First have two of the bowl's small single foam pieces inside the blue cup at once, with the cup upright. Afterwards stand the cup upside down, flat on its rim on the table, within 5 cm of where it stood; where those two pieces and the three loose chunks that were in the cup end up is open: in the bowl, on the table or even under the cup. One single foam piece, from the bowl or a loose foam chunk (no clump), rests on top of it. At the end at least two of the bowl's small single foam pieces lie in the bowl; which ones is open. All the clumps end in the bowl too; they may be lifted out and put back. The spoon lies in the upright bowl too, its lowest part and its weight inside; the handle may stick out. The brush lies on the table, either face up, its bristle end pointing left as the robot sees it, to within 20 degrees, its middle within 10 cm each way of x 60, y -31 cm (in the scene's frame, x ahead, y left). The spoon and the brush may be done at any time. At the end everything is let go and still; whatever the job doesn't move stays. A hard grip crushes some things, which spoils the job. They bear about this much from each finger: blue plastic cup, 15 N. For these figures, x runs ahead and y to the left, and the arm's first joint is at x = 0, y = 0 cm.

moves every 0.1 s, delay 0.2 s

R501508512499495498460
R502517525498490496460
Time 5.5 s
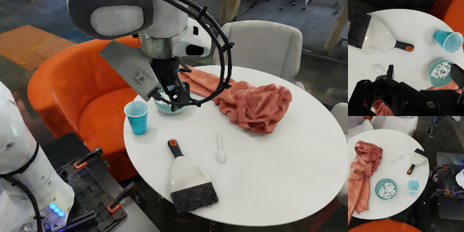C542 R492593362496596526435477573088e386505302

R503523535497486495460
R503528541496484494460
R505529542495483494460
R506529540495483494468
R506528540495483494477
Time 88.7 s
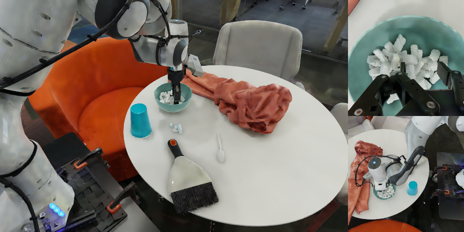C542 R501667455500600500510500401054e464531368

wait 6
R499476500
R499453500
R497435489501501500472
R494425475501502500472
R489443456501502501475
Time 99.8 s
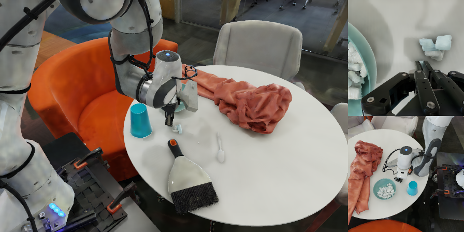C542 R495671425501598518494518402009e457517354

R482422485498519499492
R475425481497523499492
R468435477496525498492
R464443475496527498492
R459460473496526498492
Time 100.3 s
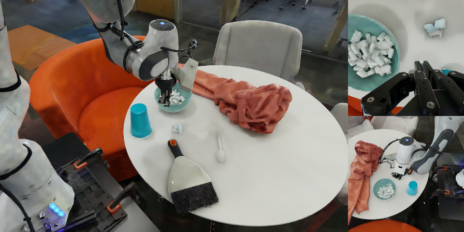C542 R490646428503598520471520406009e439505348

R458474472496524497492
R461485473496520497492
R466491476497517497492
R473494480497514497492
R479495483498511498492
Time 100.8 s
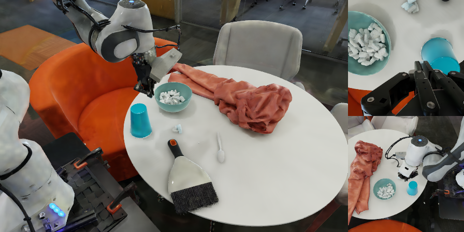C542 R474636424507598516445518418009e414498346

R484496486498509498492
R487497487498507498492
R489497489498506498492
R490497490498506499492
R490497491498505499492
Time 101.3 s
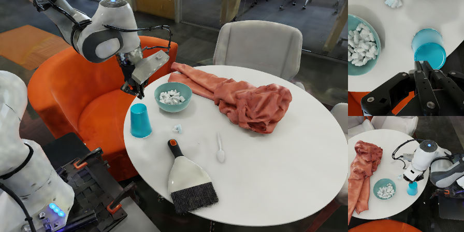C542 R468636422510598515437518424009e404498345

R490497491498505499492
R491497492499504498492
R494498492499503498492
R497498492499502498492
R499498493
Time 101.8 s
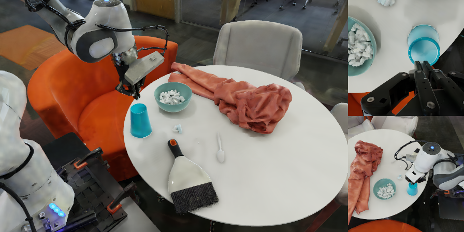C542 R464635421510599514433517427009e400498344

R500498494
R500498494
R501498495
R501498495
R502499496
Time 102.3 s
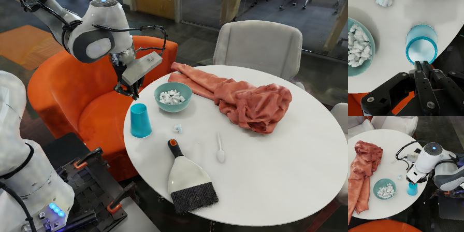C542 R463635420511598514433518428009e398498344

R502500498
R502500499
hold
hold
R500501502
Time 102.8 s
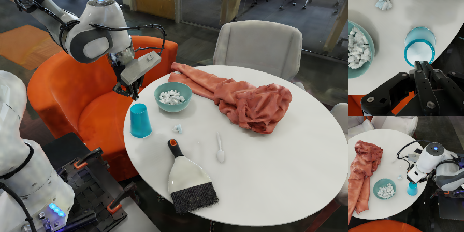C542 R464635419513598513433518428009e395499343

R500500502
R500500502
R500500502
R500500502
R500500502
R500500502
R500500502
R500500502
R500500502
R500501502
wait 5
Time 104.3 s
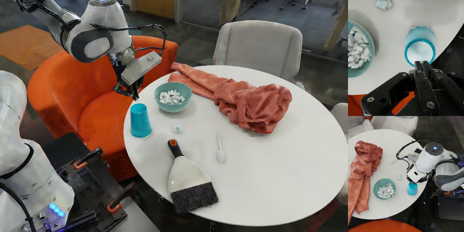C542 R464635419512598513433517428008e396498344

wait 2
R501507500
R501513500
R501517500
R501519501
R500517501
R500515501
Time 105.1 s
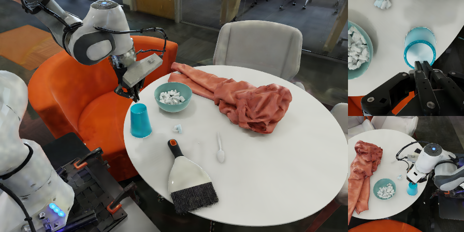C542 R464637419511599512433517427008e399498345

R499513501
R499513501
R498513501
R498510500
R498507500
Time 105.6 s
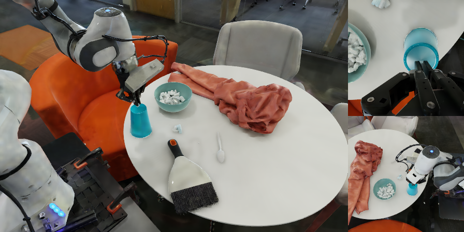C542 R465642419510599512433516427008e406498347

R498505500
R498503500
R498502500
R498502500500501498517
R498502498500501498517
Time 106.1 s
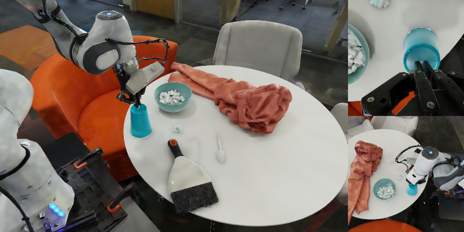C542 R465644420510599513433516428008e410498348

R499502497500501499515
R499501497500500499506
hold
hold
hold
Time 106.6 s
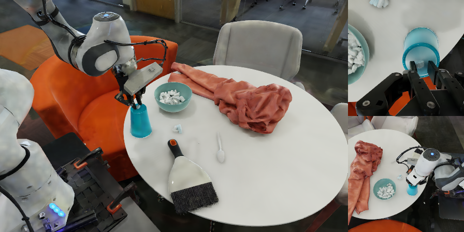C542 R464645419512599513433517428024e410498348

hold
hold
hold
hold
hold
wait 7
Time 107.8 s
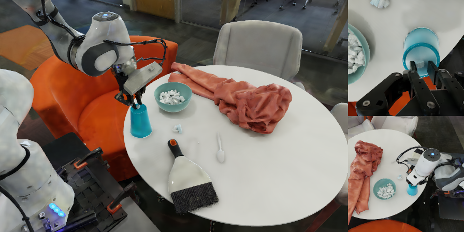C542 R464644420512598513433518428024e409498348

hold
R500487499
R500473499
R513470497499504501500
R526471497499508501500
R537484495499511502500
R543499494499513504500
R547510492499515506500
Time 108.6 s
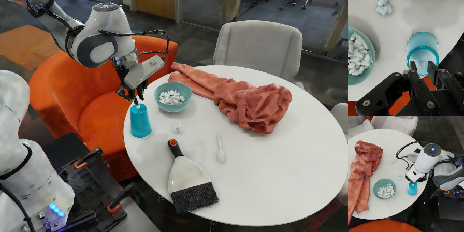C542 R468637418514598512431518430024e402498346

R534513497500511507500
R533512502501512508500
R536509504501513508500
R543507504501515507500
R534505505502512507500
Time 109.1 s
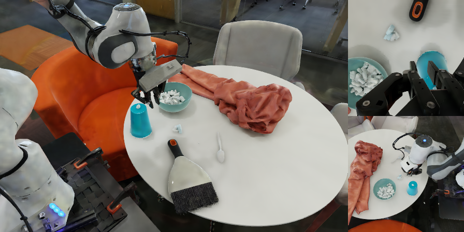C542 R484638413514599507420516442024e413498346

R537505504502512507500
R540505501501513507500
R547504498501515507500
R538505499501512506500
R540506499501512506500
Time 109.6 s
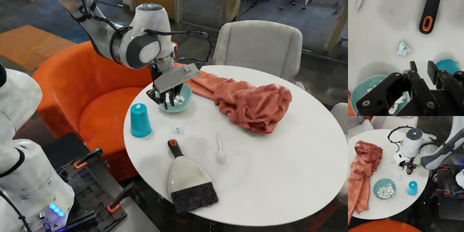C542 R496638411512599505413513453024e426499344

R542507498500513506500
R548507496500514506500
R539508499500511506500
R539512499500512506500
R540515499500513506500e544521498
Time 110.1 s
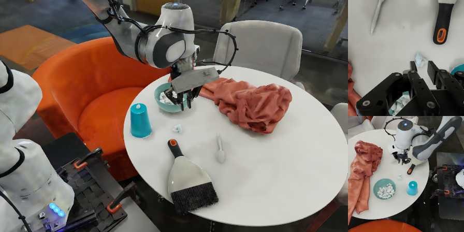C542 R513638408510599503406510467024e438503340

R545517497500515506500
R537516498500512506500
R537524497499513506500
R537532496499514506500
R538537496498515506500
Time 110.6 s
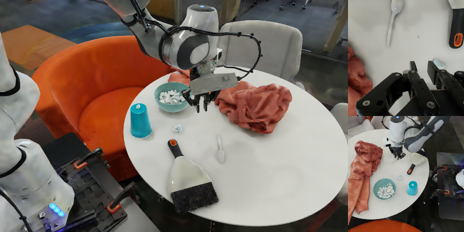C542 R526639406507600503402507481024e449508339

R532535497499512506500
R528536497499511505500
R523535498499510505500
R519533497498509504500
R517531497498508504500
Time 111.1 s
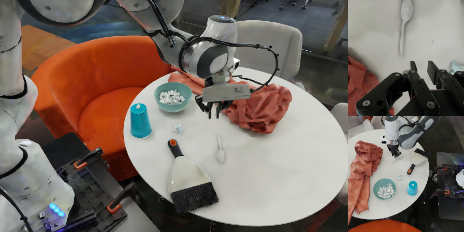C542 R536647404504600502400504495024e459514339

R514529497498507504500
R513526496498506503500
R511525495498505503500
R510524495498505503500
R510523495498505503500
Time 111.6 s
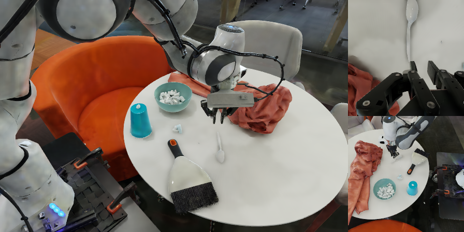C542 R539652405502600502400502501024e464519340

R510523495497504503500
R508522495497504503500
R506520495498503503500
R504518495498502502500
R504516494498502502500
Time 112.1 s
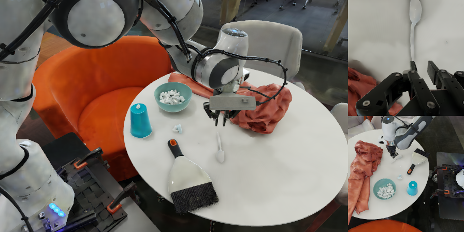C542 R541655404502600502400502504024e466521341

R504516494498502502500
R504515494498502502500
R503514496498502502500
R502511498
R501506500
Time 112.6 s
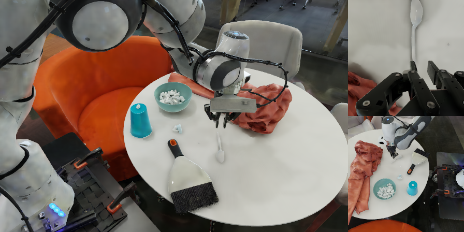C542 R542657403501600501400501505024e467523341

hold
R500498500
R500496499
R499497499
R498497499
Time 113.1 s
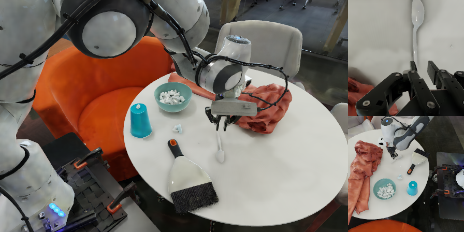C542 R543660403499600500400499507024e469525341

R498498498
R498498498
R498498498
R498498498
R498498498
R498498498
R498499499
R497499499
R497500499
R498500499
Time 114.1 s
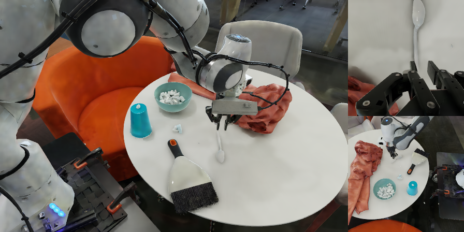C542 R543659403500600500400500506024e469524341

hold
hold
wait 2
R501512490501499500500
R501521482
R502527477
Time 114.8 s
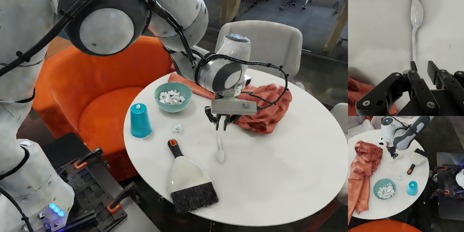C542 R542659402499600499400500506024e469524341

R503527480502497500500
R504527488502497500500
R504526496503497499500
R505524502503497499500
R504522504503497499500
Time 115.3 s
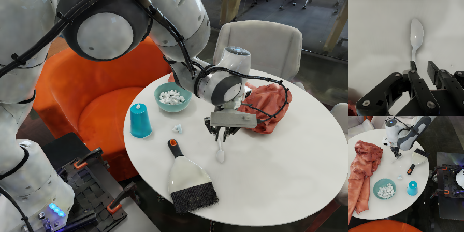C542 R541666394499600497400499507024e470526339

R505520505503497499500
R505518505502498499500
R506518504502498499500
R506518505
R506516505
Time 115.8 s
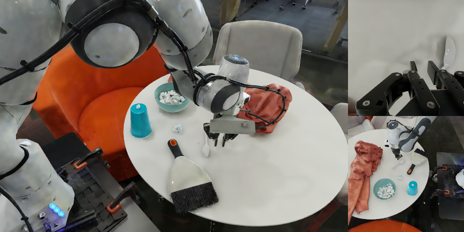C542 R541671393499600498400499506024e472528339

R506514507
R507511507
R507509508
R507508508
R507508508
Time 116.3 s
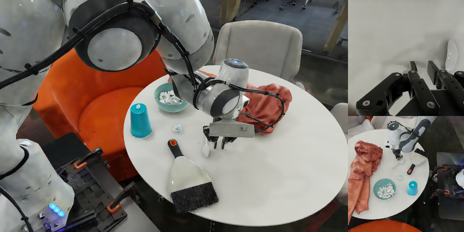C542 R541673392499600498400499505024e473529339

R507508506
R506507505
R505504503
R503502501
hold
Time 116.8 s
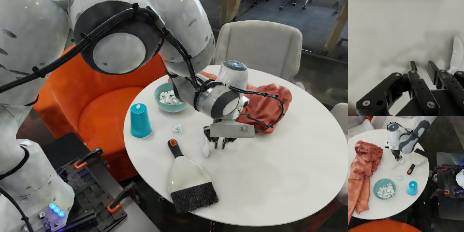C542 R542675394500600500400500505024e474531339

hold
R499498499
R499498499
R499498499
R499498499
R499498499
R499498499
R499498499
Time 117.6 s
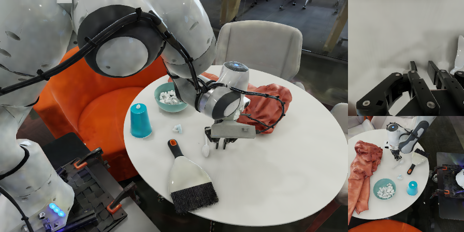C542 R543675394500600500400500504024e475532340

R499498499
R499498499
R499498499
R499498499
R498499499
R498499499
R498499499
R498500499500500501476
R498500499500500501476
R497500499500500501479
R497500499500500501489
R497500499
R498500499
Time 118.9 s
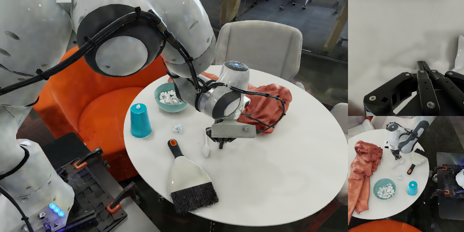C542 R543675394500600500400500504000e475531340

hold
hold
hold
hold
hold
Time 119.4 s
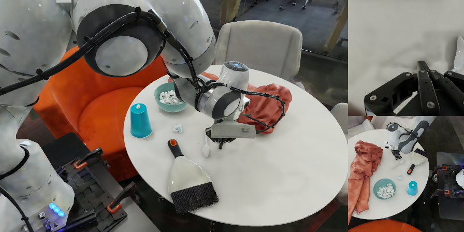C542 R543675394500600500400500504000e475531340

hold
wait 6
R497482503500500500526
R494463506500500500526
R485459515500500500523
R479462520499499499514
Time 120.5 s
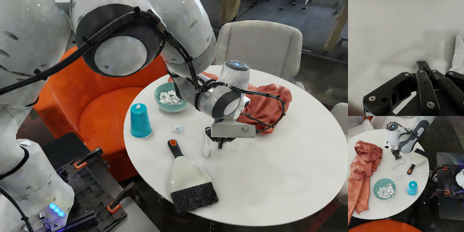C542 R542672395499600501400499504012e473530339

R475473521
R480485515
R483492513
R487495512
R488495512
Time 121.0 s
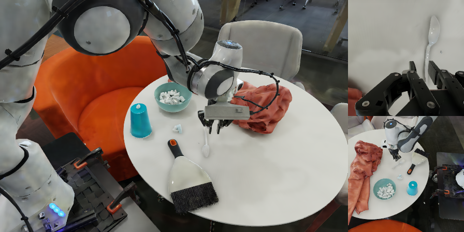C542 R536662402499600501400499501026e468523340

R490494512
R492494511
R494494510
R495494509
R495495509
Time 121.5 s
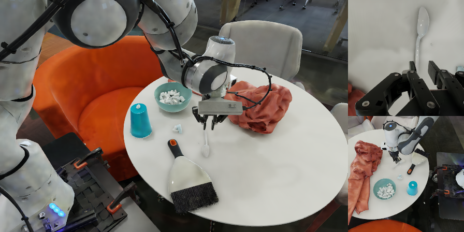C542 R531661406498600500400498501026e466521341

R495495509
R496496508
R498496506
R500497504
R501498503
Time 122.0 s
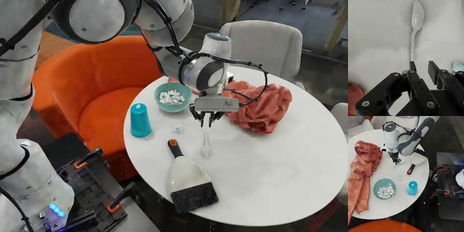C542 R529659408499600500400499501026e465520342

R502498503
R502498503
R502498502
R502499501
R503500500
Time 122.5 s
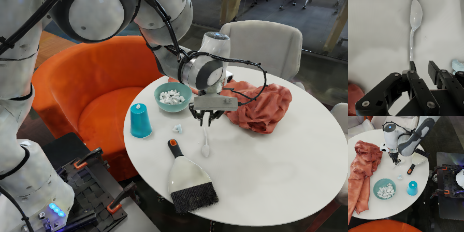C542 R528659409499600500400499502026e465520343

R503501499
R502501499
R502501500
hold
hold
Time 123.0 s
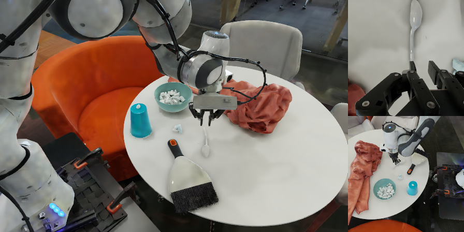C542 R529659409500600500400500504026e464520343

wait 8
R502513491500501500500
R503522485500502500500
R504529481501503500500
R503530483501503500500
R501529489
R499525496
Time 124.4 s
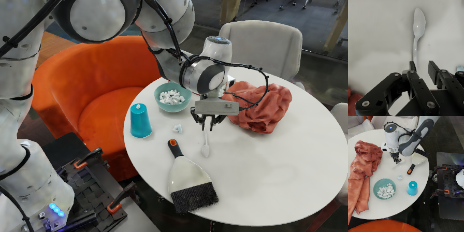C542 R530664404499600498400499506026e466521343

R499521500
R499517502
R500515503
R501514503
R502514503
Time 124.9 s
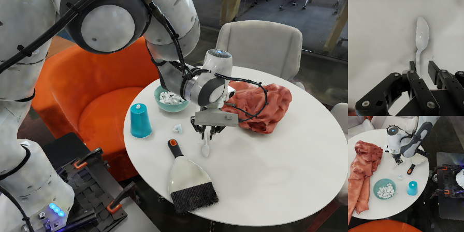C542 R530670401498600498400498507026e469525343

R502515503
R502513503
R502510504
R503507504
R503505504
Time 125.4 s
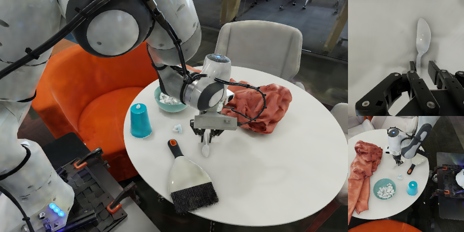C542 R529674401498600498400498507026e470526344

R503504504
R502504503
R501504502
R500502501
hold
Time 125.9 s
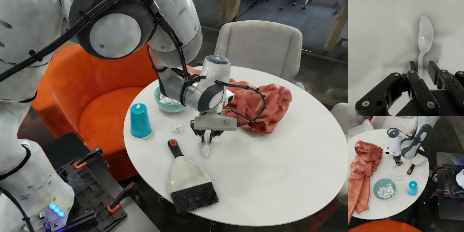C542 R530675402499600499400499507026e471527344

hold
R500499500500500500474
R500499500500500500474
R500499499500500500477
R500499499500500500487
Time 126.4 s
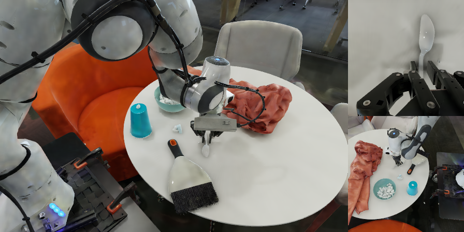C542 R530675402499600500400499507013e471528344

R499499499500500500494
R499499499500500500494
R499499499500500500494
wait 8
R500477500
R500455500
R498435501
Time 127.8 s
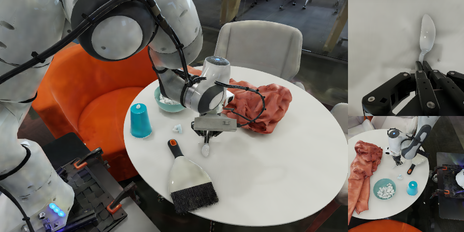C542 R530675402500600500400500507006e471527343

R492423500
R482437511
R472456521
R467475528499498503494
R465490534499499503494
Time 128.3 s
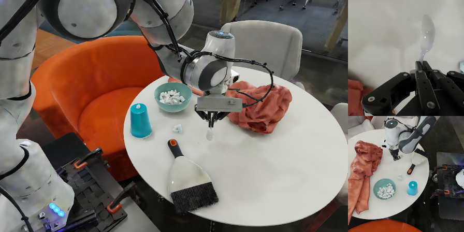C542 R533655406502600501400502508006e463518341

R467497537499501503494
R468500539499501503494
R470500541499501503494
R471500542499501503494
R474501544499501503494e499507524
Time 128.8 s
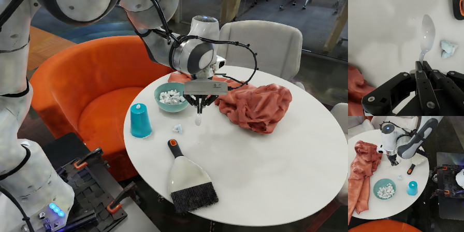C542 R521650421502600501400502507006e458516347

R476502545499501503494e500509526
R477503547499501503494
R478504546499501503494
R479504546498501503494
R479505546498501503494
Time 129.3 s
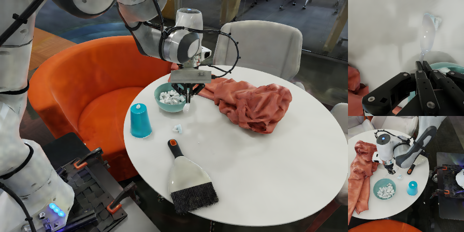C542 R512650435503600501400502506006e457516353

R481505543498501503494
R487505533498501503494
R491506528498501502494
R493506524
R494505522
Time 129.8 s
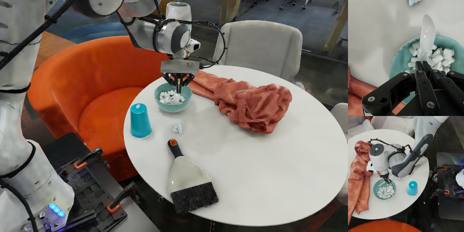C542 R503650451501600502400501507006e457520361

R494505520
R495505518
R496505515
R497505513
R497505512
